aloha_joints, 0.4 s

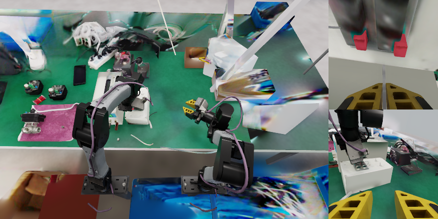R joints -14 82 25 49 -72 -19, 321 -147 191, 53 85 -5, 84 -51 20, 24. L joints -20 110 86 -64 -25 69, 371 175 105, 18 38 -91, -98 0 -19, 3. Camera -110 -26 895, 51 -2 -86, 0 -100 2
[-0.340, 1.920, 1.509, -1.114, -0.439, 1.209, 0.03, -0.237, 1.429, 0.434, 0.850, -1.248, -0.339, 0.25]

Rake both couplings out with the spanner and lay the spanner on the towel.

[-0.406, 1.730, 1.275, -1.093, -0.441, 1.122, 0.00, -0.237, 1.429, 0.434, 0.851, -1.248, -0.339, 0.25]
